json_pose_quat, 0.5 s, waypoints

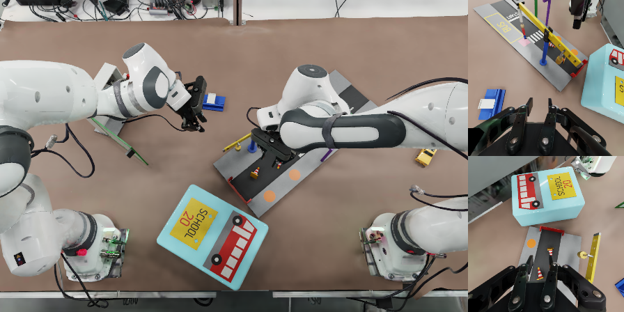R 220 -88 182, -29 19 -94, 60 80 -2, 37. L 362 143 150, -17 -43 -89, -98 13 12, 35. Camera -80 21 1045, 34 1 -94, 0 -100 -1
{"right": {"position": [0.220, -0.088, 0.182], "rotation": [0.172, -0.312, -0.933, -0.045], "gripper": 0.037}, "left": {"position": [0.362, 0.143, 0.150], "rotation": [0.213, 0.650, -0.721, 0.107], "gripper": 0.035}}

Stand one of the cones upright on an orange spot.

{"right": {"position": [0.190, -0.084, 0.126], "rotation": [0.126, -0.321, -0.937, -0.046], "gripper": 0.036}, "left": {"position": [0.371, 0.167, 0.162], "rotation": [0.137, 0.736, -0.655, 0.097], "gripper": 0.036}}
